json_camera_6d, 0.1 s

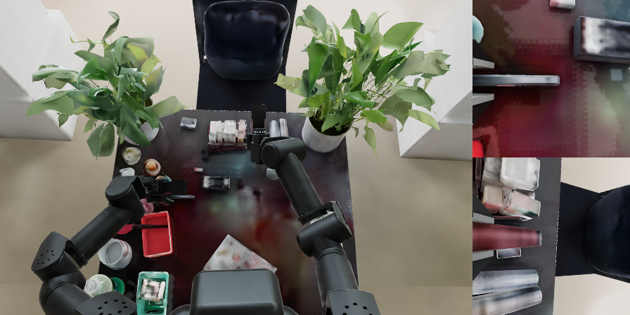R 72 -76 1341, -1 -21 98, 100 -2 0, 29. L -243 142 1348, 26 26 93, 0 96 -27, 28. Camera 1328, -1 -37 -93
{"right": {"position": [0.072, -0.076, 1.341], "rotation": [-0.019, -0.977, -0.214, 1.000, -0.020, 0.002], "gripper": 0.029}, "left": {"position": [-0.243, 0.142, 1.348], "rotation": [0.964, -0.068, -0.256, -0.004, 0.962, -0.273], "gripper": 0.028}}

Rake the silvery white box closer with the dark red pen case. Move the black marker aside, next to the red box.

{"right": {"position": [0.078, -0.047, 1.329], "rotation": [0.033, -0.983, -0.182, 0.999, 0.037, -0.021], "gripper": 0.000}, "left": {"position": [-0.243, 0.142, 1.348], "rotation": [0.965, -0.068, -0.255, -0.005, 0.962, -0.274], "gripper": 0.029}}
